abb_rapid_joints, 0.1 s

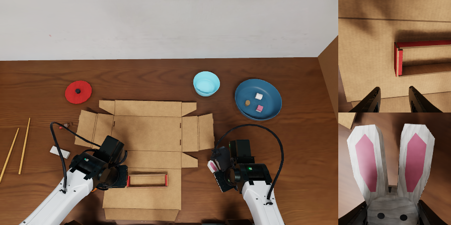R joints 1 66 39 -56 -4 -22, 187 -239 77, 12 6 -99, 38 -92 -1, 43. L joints -28 77 48 -58 10 -28, 182 128 85, -2 -17 -98, 1 -98 17, 27. Camera 78 -32 896, 41 -2 -91, -2 -100 1
T_ROB_R: MoveAbsJ [0.7,65.6,39.3,-56.4,-3.7,-22.2], vmax, fine, tool0;
T_ROB_R: g_MoveTo 43.5;
T_ROB_L: MoveAbsJ [-27.6,76.6,48.0,-58.4,10.5,-27.8], vmax, fine, tool0;
T_ROB_L: g_MoveTo 27.3;

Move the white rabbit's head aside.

T_ROB_R: MoveAbsJ [-3.6,72.1,49.8,-58.7,-4.3,-26.4], vmax, fine, tool0;
T_ROB_R: g_MoveTo 0.0;
T_ROB_L: MoveAbsJ [-30.8,79.3,47.8,-56.2,6.6,-31.7], vmax, fine, tool0;
T_ROB_L: g_MoveTo 27.7;
